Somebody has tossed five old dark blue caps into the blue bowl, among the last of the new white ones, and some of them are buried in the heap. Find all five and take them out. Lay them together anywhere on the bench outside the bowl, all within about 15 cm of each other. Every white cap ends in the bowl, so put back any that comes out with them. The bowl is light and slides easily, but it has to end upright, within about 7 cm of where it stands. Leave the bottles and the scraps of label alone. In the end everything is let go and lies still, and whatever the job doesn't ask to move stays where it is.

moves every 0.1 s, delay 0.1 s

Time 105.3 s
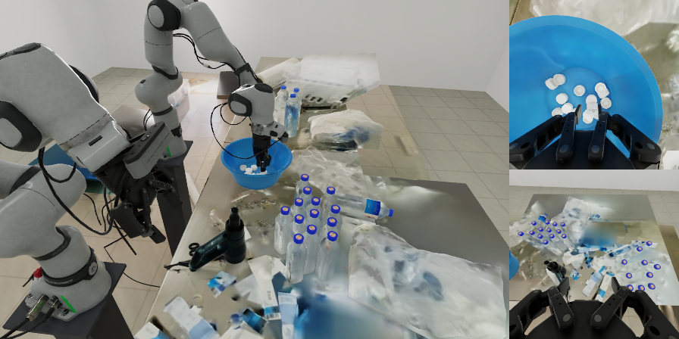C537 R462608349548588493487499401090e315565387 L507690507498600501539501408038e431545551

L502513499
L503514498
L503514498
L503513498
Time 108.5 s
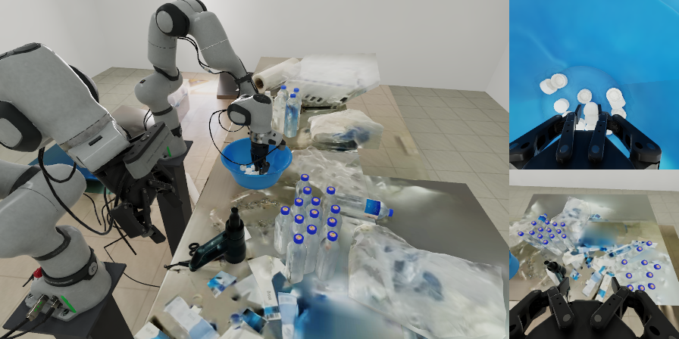C537 R462608349548588493487499401090e315565387 L506702513498600501542502409038e437549548

L494491509499503499500
L494490509499503499500
L494490509500503499500
L494490509500503499500
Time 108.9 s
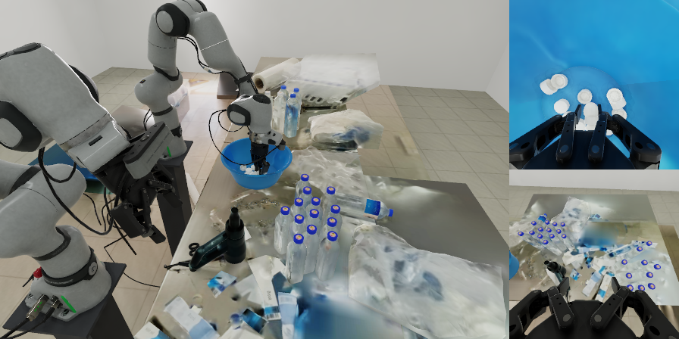C537 R462608349548588493487499401090e315565387 L506702513499600501542501409039e437549549

L494490508
L495492505
L496495502
L498499499
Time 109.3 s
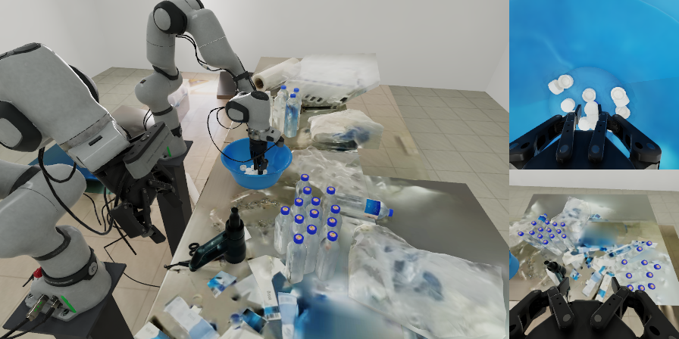C537 R462608349548588493487499401090e315565387 L504699515499600501540501408039e434547550

L499502497
L501503497
L502503498
L503503499
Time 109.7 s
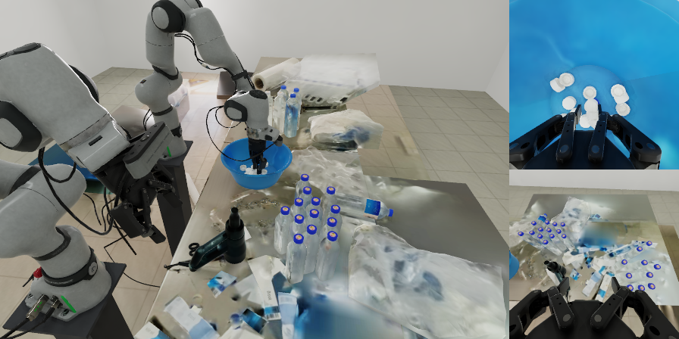C537 R462608349548588493487499401090e315565387 L503699515500600500539501408039e433547551

L503503499
L503503499
L503503499
L503503499
L503503499
L503503499
L503502499
L502501499
hold
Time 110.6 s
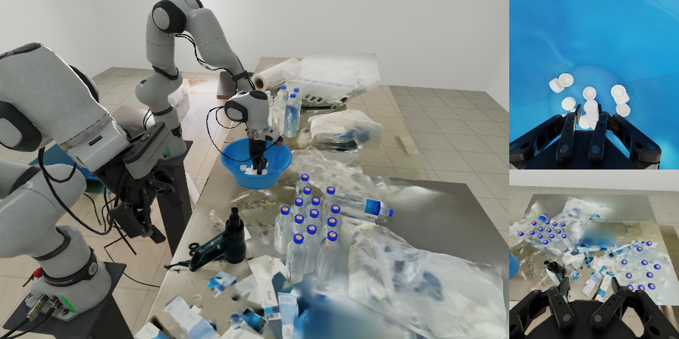C537 R462608349548588493487499401090e315565387 L504699515499600500539501408039e434547551

hold
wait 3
L499500500
L498500500
L498500500500500500461
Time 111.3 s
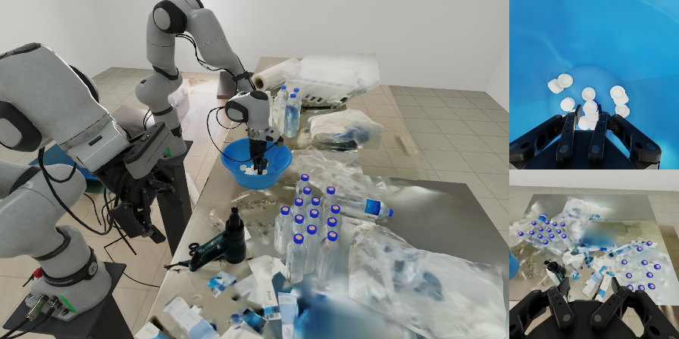C537 R462608349548588493487499401090e315565387 L504699515499600500540501408039e434547551

L498500500500500500461
L498500500500500500461
L498500500500500500470
L498500500500500500470
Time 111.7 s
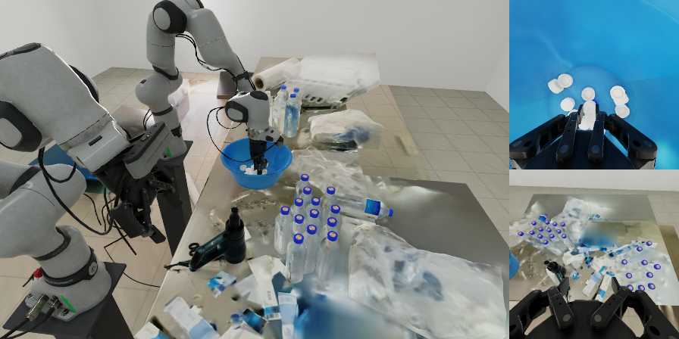C537 R462608349548588493487499401090e315565387 L504699515500600500540501408029e434547551

L498500500500500500470
L498500500
L498500500
L498500500
L498500500
L498489500
L498478500
L498466500
L498455500
L497460500
L497470499
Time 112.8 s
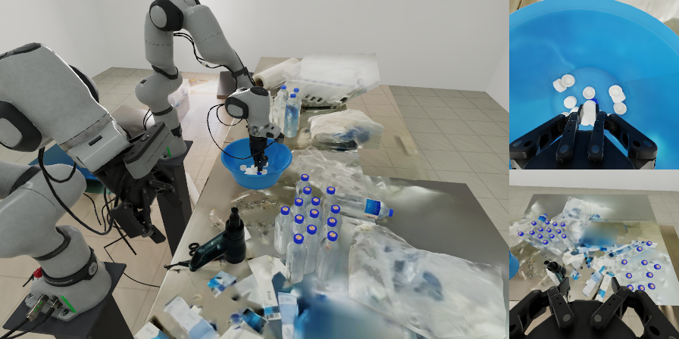C537 R462608349548588493487499401090e315565387 L505694515500600501540501408029e431545552

L496482499
L494491499
L494495499
L494495499
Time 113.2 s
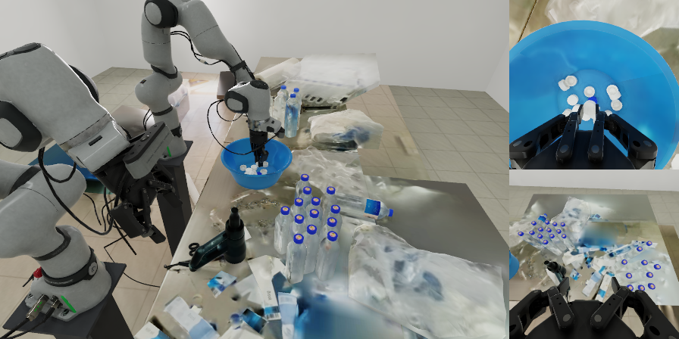C537 R462608349548588493487499401090e315565387 L505689515500600501540501408029e427543553

L495494499
L497494499
L498495499
L498496499
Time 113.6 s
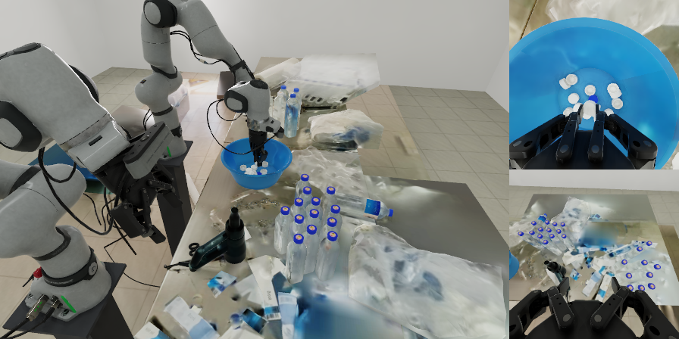C537 R462608349548588493487499401090e315565387 L504688515500600501539501408029e426543554

L498499499
hold
hold
hold
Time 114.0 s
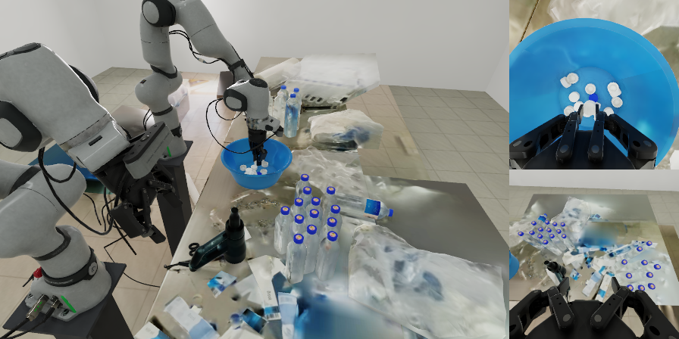C537 R462608349548588493487499401090e315565387 L503688515500600501540501408029e425543554

hold
L502501499
L502501499
L502501499
L502501500
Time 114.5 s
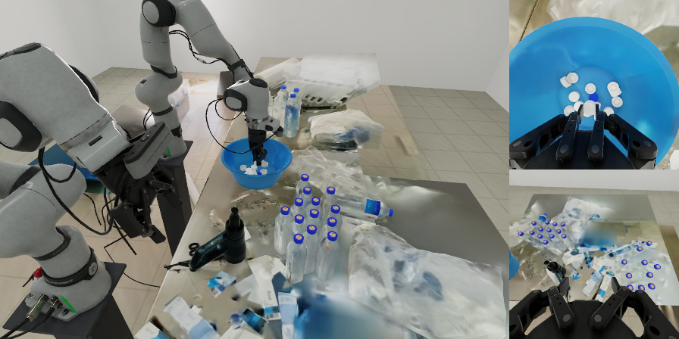C537 R462608349548588493487499401090e315565387 L503688515499600501540501408029e425543554

L502501500
L502501500
L502501500
L502501500
L502501500
L502501500
L512504506
L523507512
L535511519
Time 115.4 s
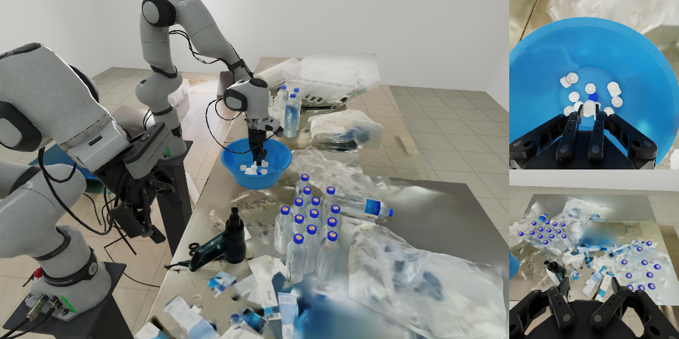C537 R462608349548588493487499401090e315565387 L504687515499600500539501408029e426543554

L544515523
L537516518
L531524513
L525530509
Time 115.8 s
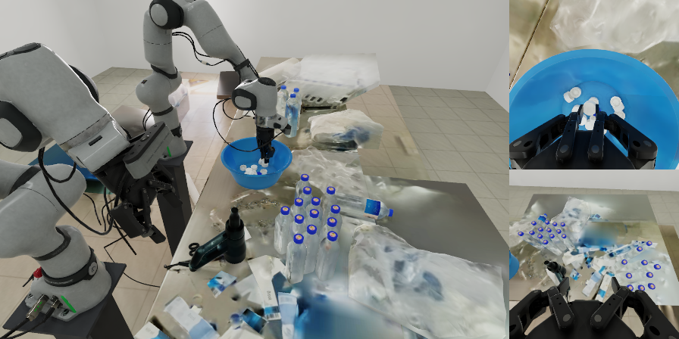C537 R462608349548588493487499401090e315565387 L513689522500600500540500408029e431545554

L518533504
L514534503
L510528501
L508522501
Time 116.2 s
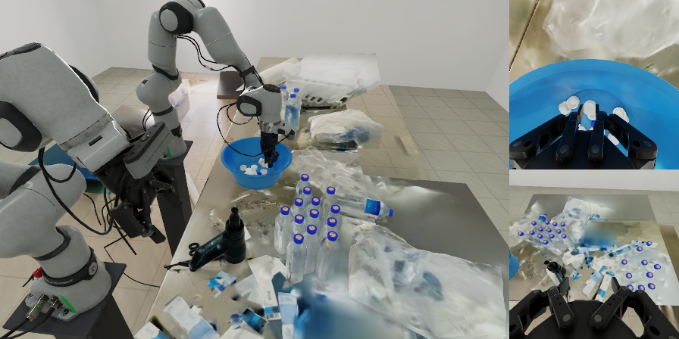C537 R462608349548588493487499401090e315565387 L516697523499600500540500408029e438549553

L508514501
L508508501
L507504501500500500514
L507503502500500500511
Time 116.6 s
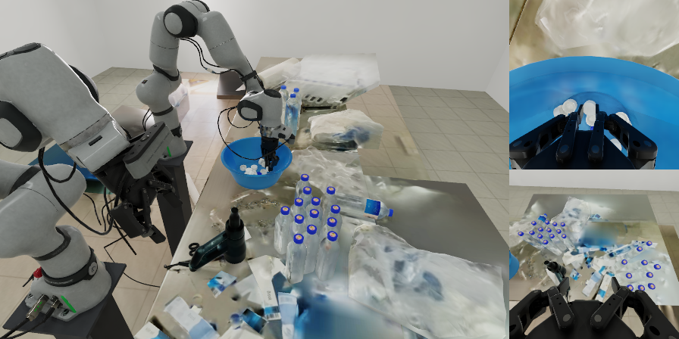C537 R462608349548588493487499401090e315565387 L517701523499600500540501408029e441551552

L506503502500500500511
L505504502500500500507
L504504502
L503504501
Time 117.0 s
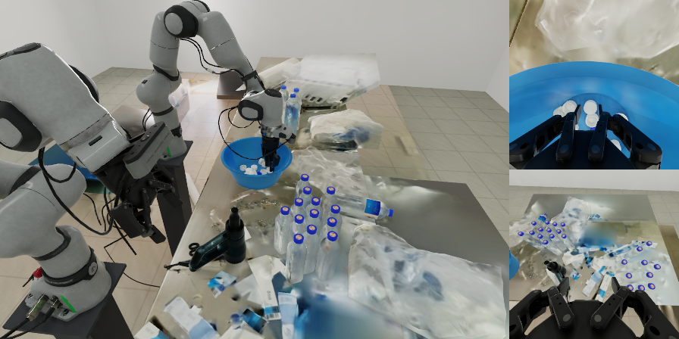C537 R462608349548588493487499401090e315565387 L518701523499600500540500408040e441551552

L502503500
hold
hold
hold
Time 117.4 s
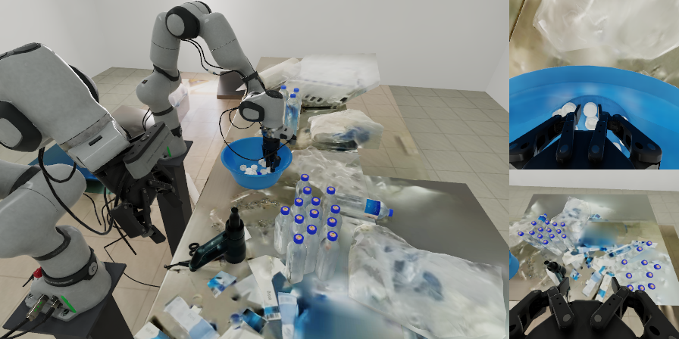C537 R462608349548588493487499401090e315565387 L518702523499600500540501408039e442552551

hold
L499490500
L499481500
L491469495500499500500
L482458491500498500500
L472462486501496501500
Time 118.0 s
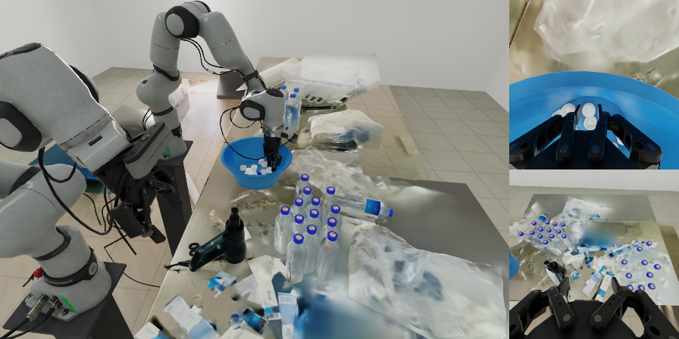C537 R462608349548588493487499401090e315565387 L520700523500600500540500408039e441551552

L465470484501495501500
L462481485501494501500
L464489488501494501500
L470492494501495501500
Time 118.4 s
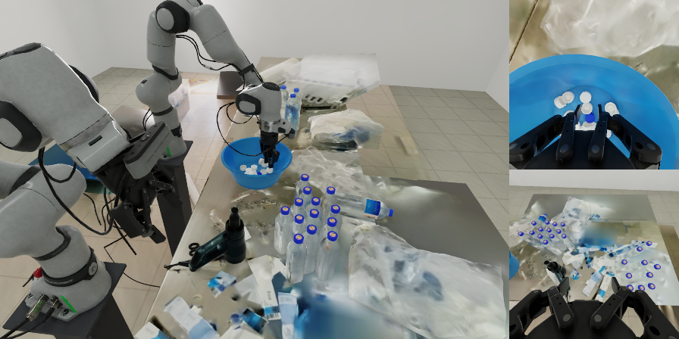C537 R462608349548588493487499401090e315565387 L515693518500600499542499409039e435547552

L475492495501496501500
L478492496501496500500
L479491495500496500500
L478491495500496500500
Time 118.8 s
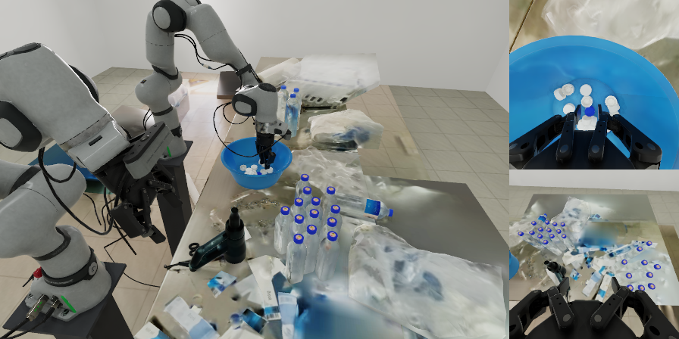C537 R462608349548588493487499401090e315565387 L511693516499600500544500410039e433546552

L478491495500496500500
L479491495501496499500
L481491496501496499500
L484491498501497499500
